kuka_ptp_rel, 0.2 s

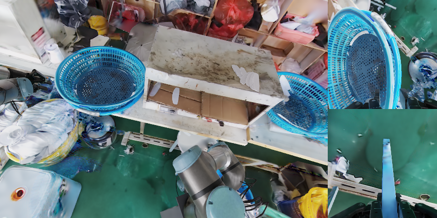R joints 10 45 67 -208 -59 -71, 313 -531 239, 52 1 -85, 10 99 7, 24. L joints 87 -38 79 -148 -128 -27, 786 234 958, 21 -63 -75, -23 72 -66, 36. Camera 62 -60 1703, 48 -29 -83, -33 -93 13

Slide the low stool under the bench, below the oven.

R: PTP_REL {A1 1.71, A2 -0.16, A3 -1.17, A4 -0.05, A5 -0.30, A6 2.73}
R: GRIP(0.2)
L: GRIP(36.4)
